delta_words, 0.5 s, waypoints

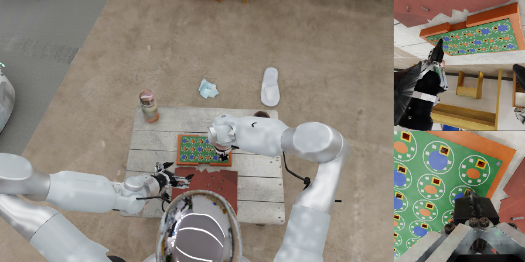R 83 1261 534, -3 100 8, 32 8 -95, 3. L -58 1167 449, 52 64 56, -81 15 57, 93. Camera 1602, -1 89 46, 100 1 0

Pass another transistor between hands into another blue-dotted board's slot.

R left 1 up 14 near 1 tipaway 0 open 17 L right 0 tipaway 0 close 1
